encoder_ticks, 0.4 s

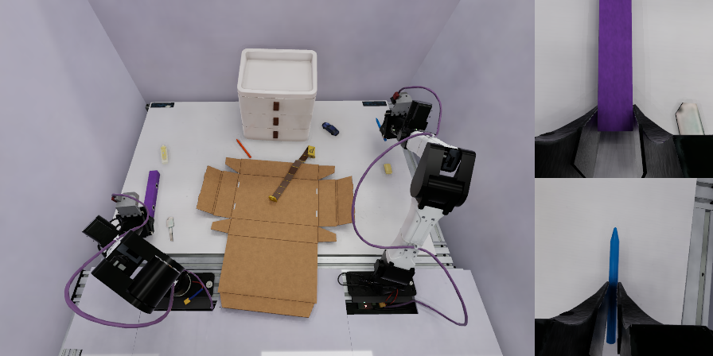R joints -16 121 83 5 -20 -12, 556 -414 83, 85 10 -52, 12 -99 0, 7. L joints 58 68 15 6 42 36, 211 455 20, 83 6 -55, 8 -100 1, 30. Camera -117 27 853, 51 1 -86, 0 -100 -2
1866,3419,2993,2101,1818,1915,7,2709,2825,2219,2112,2531,2454,30

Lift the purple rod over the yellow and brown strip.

1866,3429,2985,2111,1817,1915,0,2709,2825,2219,2118,2531,2450,0
